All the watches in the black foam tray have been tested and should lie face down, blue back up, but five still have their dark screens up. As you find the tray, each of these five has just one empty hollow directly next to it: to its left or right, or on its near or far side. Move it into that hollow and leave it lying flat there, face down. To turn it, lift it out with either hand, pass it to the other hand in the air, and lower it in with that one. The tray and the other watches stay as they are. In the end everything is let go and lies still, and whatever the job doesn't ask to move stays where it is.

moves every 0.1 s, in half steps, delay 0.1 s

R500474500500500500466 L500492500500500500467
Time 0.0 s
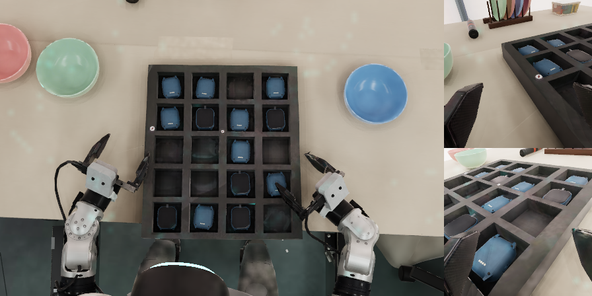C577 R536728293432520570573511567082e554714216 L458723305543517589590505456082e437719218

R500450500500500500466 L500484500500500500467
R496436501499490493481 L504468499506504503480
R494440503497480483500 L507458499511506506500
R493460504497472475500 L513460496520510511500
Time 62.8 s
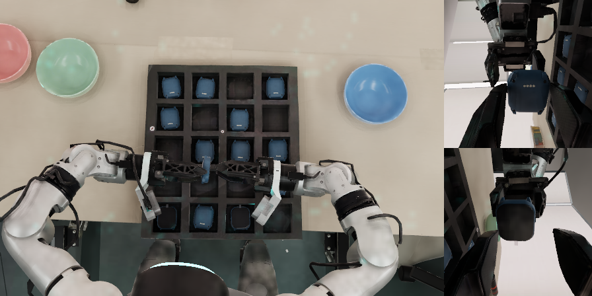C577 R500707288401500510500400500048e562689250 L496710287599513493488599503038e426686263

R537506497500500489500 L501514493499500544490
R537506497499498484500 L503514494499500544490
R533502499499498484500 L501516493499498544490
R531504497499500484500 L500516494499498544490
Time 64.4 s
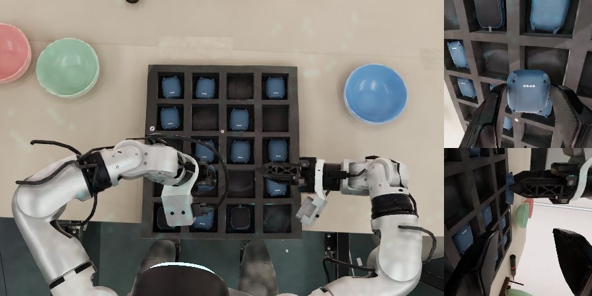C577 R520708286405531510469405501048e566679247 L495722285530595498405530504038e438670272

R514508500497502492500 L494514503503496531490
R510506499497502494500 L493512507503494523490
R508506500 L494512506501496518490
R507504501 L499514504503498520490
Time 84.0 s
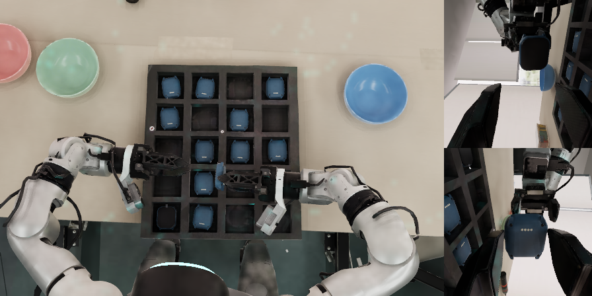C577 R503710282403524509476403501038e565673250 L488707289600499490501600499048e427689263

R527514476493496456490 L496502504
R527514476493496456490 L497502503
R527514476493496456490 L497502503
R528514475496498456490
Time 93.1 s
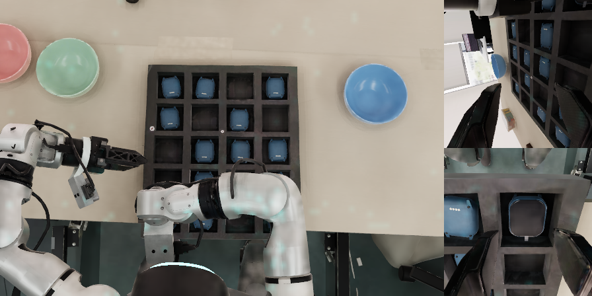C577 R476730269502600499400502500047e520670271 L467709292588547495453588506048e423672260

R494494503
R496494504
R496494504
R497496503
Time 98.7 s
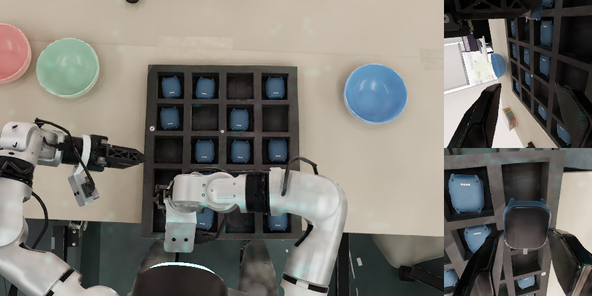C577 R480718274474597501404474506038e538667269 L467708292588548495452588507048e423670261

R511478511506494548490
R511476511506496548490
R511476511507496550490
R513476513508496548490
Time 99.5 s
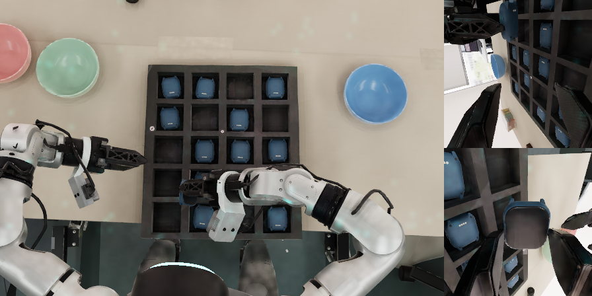C577 R487714280426567505434425505038e560676256 L467709292588548495453588506048e423670260

R518476518507498547490e517534475 L511498497500500494500
R520476520506500548490e513536479 L523498494499500487500
R521474521507500550490 L545498489497500472500
R521472521510500550490 L564496485494502460500
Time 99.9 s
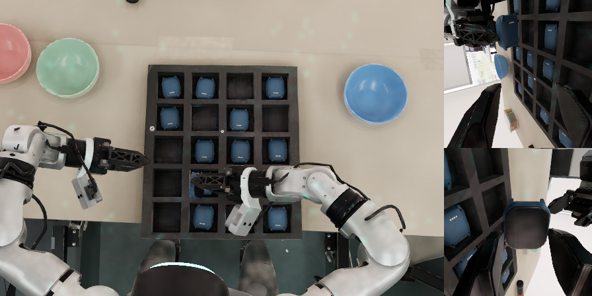C577 R491713283410543507457410504038e563682252 L469709291590543494457590506048e423671260

R520476517508500545490 L571492483496502456500
R520480517507500538490 L565490486497502460500
R517480514504500533490 L552490490499502467500
R510484510503500520490 L534492494499502479500
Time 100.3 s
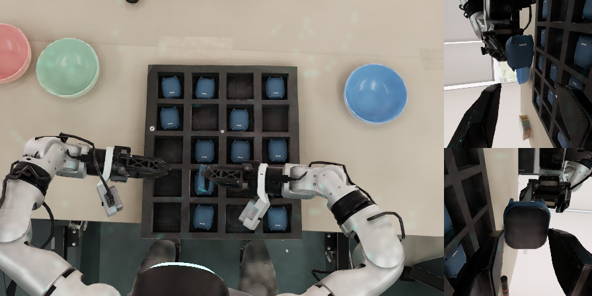C577 R495710286402516509484401501038e563687251 L481709288598519492481598503048e423676261

R507486507501500516490 L525492494500500483500
R506486506503500514490 L524494493499500484500
R506488506501502513490 L528496492497502483500
R504488504501502513490 L524496493499502484500
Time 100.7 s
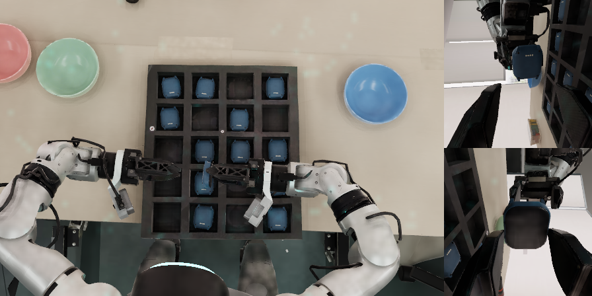C577 R496710287401510509490401501038e562689251 L485708287599512492489599502048e424678262

R504488504501500513490 L520496494499502487500
R504488504501500513490 L520496494499500487500
R504488504501500510490 L520496494499500487500
R503488503501500510490 L517496494499500487500
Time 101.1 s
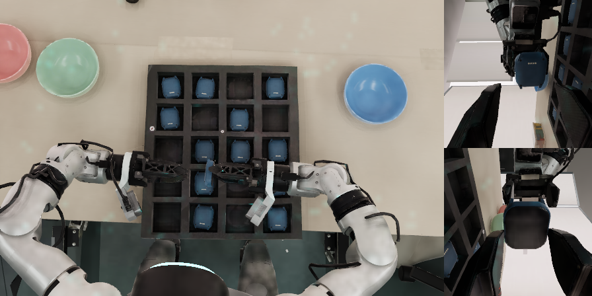C577 R497710287401505510495400500038e562690251 L488708286600505492495600501048e425680263

R501488501501500507490 L511496497499502493500
R501490501 L506496497
R500488503 L504498499
R500490503 L504496499
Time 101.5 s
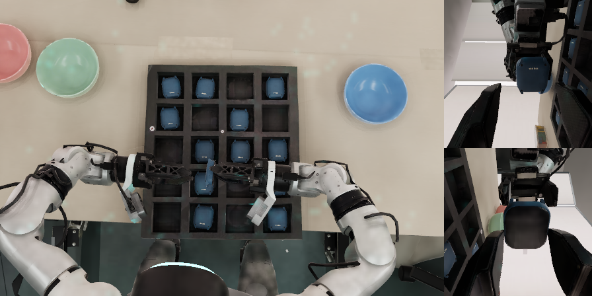C577 R497709288401502510498400500038e561690251 L490708285600501491499600501048e425681263

R500490503 L503496500
R499492501
R499494501
R499494501
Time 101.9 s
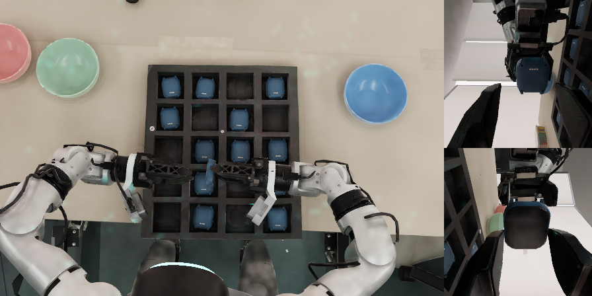C577 R497709288401502510498400500038e561690251 L490707285600500491500600500048e425682263

R500496500
hold
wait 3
L513504501
L521508501499500499500
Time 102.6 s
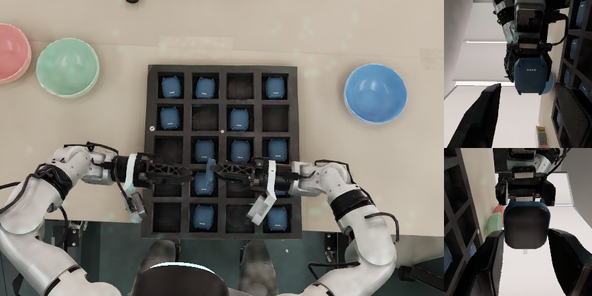C577 R497708288401501510499400500038e561690251 L490707285600501491499600500048e426682263

L523506503
L517504503
L516504501
L516502499
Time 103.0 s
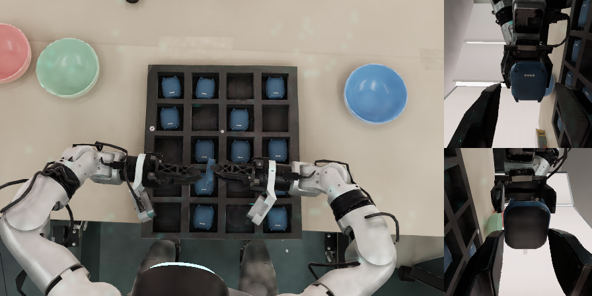C577 R497708288401501510499400500038e561690251 L494708286600500491500600500048e427683264

L516500499
L516500496
L517500497
L511500497
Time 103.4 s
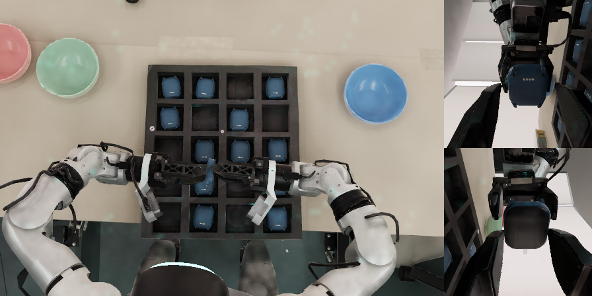C577 R497708288401501510499400500038e561690251 L497708286600500491500600500048e428683265

L506500497
hold
hold
hold
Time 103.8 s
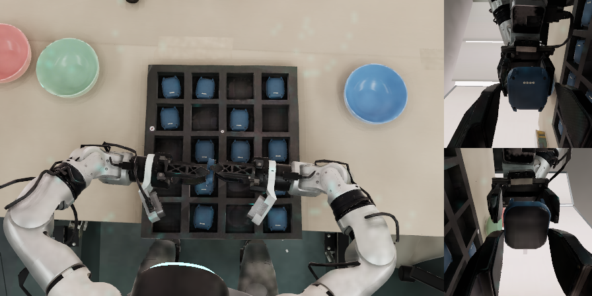C577 R497708288401501510499400500038e561690251 L498708286600500491500600500048e428684265

L500500497497500500477
L500500500497500500477
L500500500499500501487
L499500499500500500489
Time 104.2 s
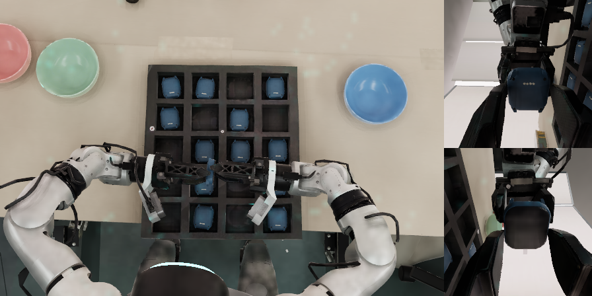C577 R497708288401501510499400500038e561690251 L498708285600500491500600500037e428684265

L499500499500500500489
L500500500500500500489
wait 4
R500500500500500500514
R500500500500500500511
R500500500500500500507
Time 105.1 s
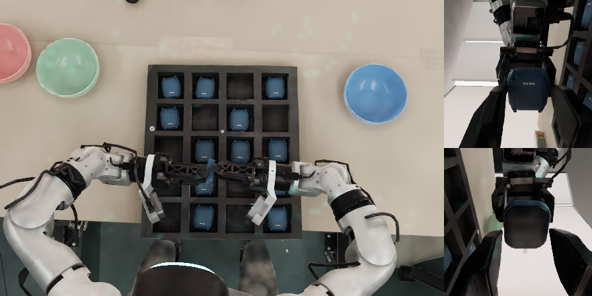C577 R497708288400501510499400500048e561690251 L498708285600500491500600499037e428684265

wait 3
R504500499 L493500501500500503490
R508500500 L486502500
R521500499 L480506500500500517490
R533504496 L480510500503500528490
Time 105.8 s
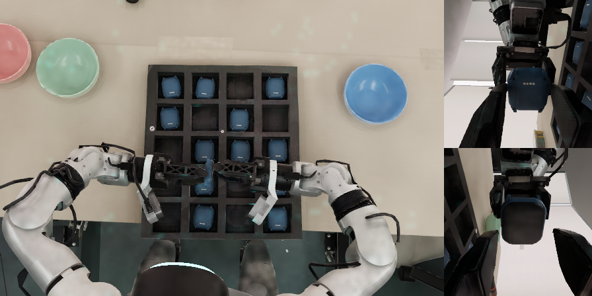C577 R498708288401500510500400500048e562690251 L497709285600502491498600499037e428683265

R544506496499500490500 L482512499501500538490
R545508494499500484500 L483512494500500542490
R542508494497500480500 L480514494500498545490
R538508496497500480500 L480516494500498545490
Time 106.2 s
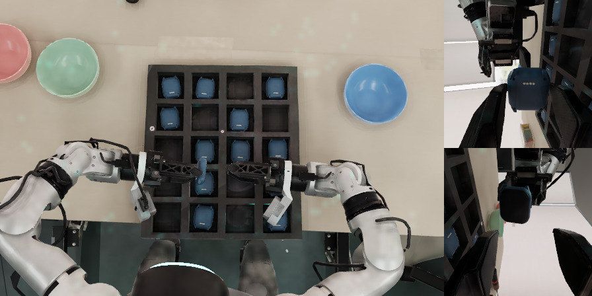C577 R506707287401506511494400500048e564686249 L492711286595529493471596502037e425676263

R537508497497500480500 L480518494500500545490
R535512496497500477500 L480518494500500545490
R535512496497500477500 L477518494499498547490
R535512496496500476500 L477518494499498547490
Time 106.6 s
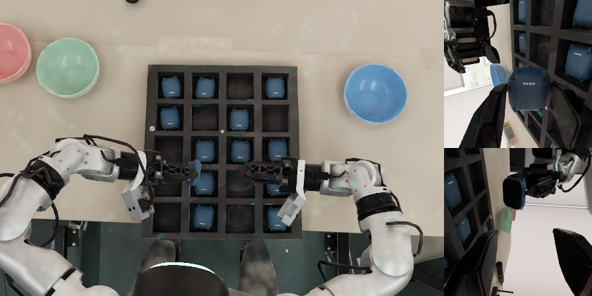C577 R512707287402517510483401499048e565682248 L489714286583555495445583503037e424670262

R537512497496502476500 L479520496500496545490
R538514496494502477500 L477520497500496545490
R538514496496502479500 L477520497500496545490
R538512496496502479500 L477520497501498547490
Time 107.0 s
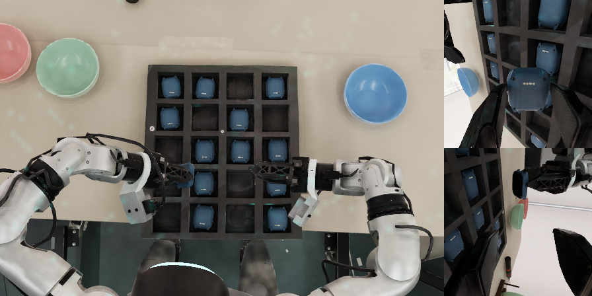C577 R517708287405529510471404500048e566679247 L485716285564577497423564503037e425666262

R537510497497502477500 L477520497500498548490
R537510497497502477500 L476520499500498548490e514494511
R537514497494502477500 L476522499501496547490e517498514
R537514497494502480500 L480518500503496545490
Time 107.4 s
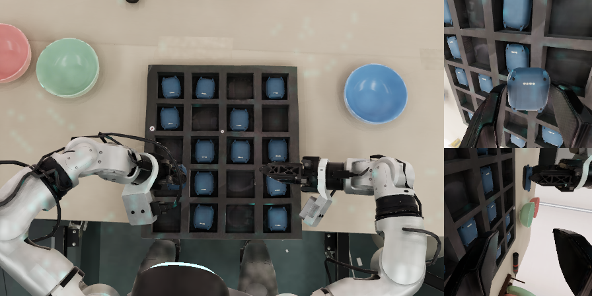C577 R522707286408538510462408500048e567676246 L481720285542591497409542502037e428663263

R531512497496502482500 L479520501504498547490
R528510497496504484500 L479522501501498544490
R518508499497504489500 L480516503503496531490
R514510497496502493500 L486514503503496520490
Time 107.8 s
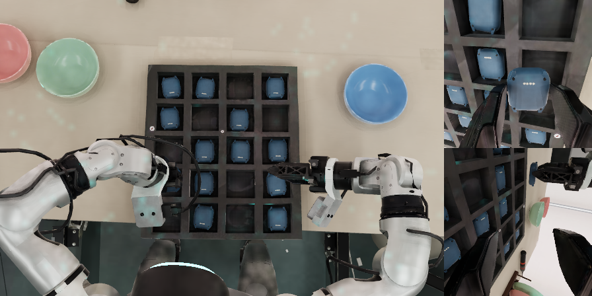C577 R526708286412546510454411501048e567674246 L478723284517598499402517502037e432662267

R510508499e499486501 L489514503503498517490
R510508499e499484501 L492516503503500517490
R510514499497504494500 L490516504503500517490
R510516496494504494500 L490516504503500517490
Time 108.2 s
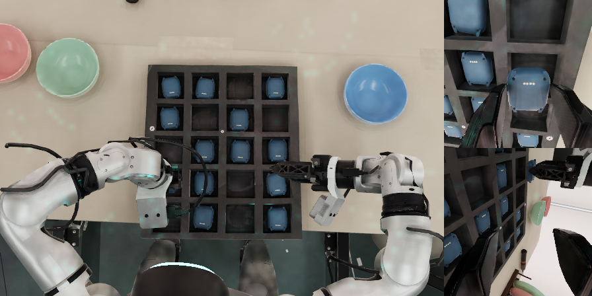C577 R527708286413547511452412501048e567672247 L476726284506600499400506501037e435662268

R507508499 L490514504503500514490
R506506500 L493508504503500508490
R504504501 L494504506
R506506500 L496504504
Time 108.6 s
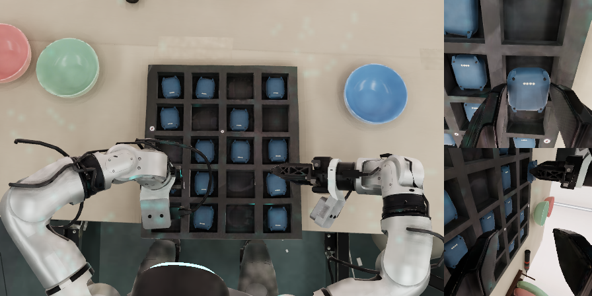C577 R527708286413548511452412503048e567672246 L476727284502600500400502500037e436662269

R503504500 L496502504
L496502504
L497502503
hold
